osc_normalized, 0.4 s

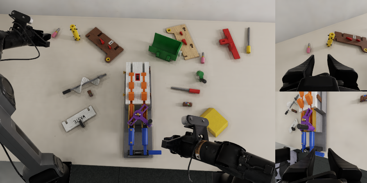R 114 -85 140, 28 51 -81, 4 -85 -52, 29. L 514 421 133, 66 -30 -69, -40 -91 2, 31. Camera -3 12 840, 38 3 -93, 5 -100 -1

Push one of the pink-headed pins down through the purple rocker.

[0.003, -0.003, 0.001, 0.004, 0.006, -0.010, 0.38, 0.137, 0.186, -0.252, -0.006, -0.053, 0.009, 0.33]
